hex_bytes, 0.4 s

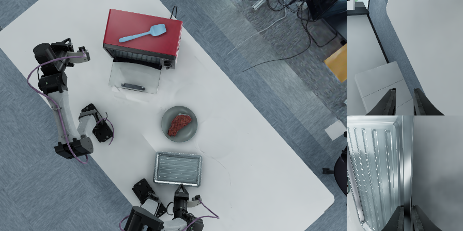R 33 1310 -263, 5 72 69, -7 70 -72, 7. L -429 1050 366, 4 58 81, -5 81 -58, 15. Camera 1358, 0 100 7, 100 0 0

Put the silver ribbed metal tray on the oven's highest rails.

7F97F8801800800800FFF800800800800800800D4C
